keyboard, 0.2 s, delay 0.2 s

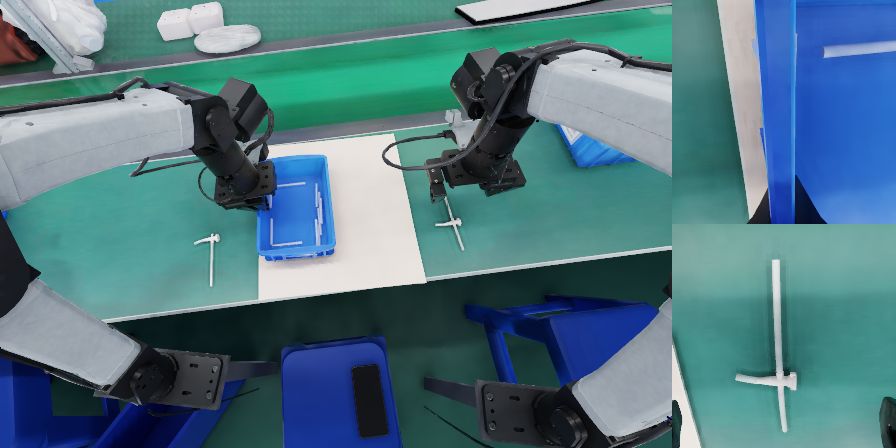R 204 482 277, 0 100 -2, 99 0 11, 98. L -163 510 274, 13 99 -2, 99 -13 10, 4. Camera 556, -4 91 42, 100 5 0

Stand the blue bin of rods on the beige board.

R> r1 L> f5 x4
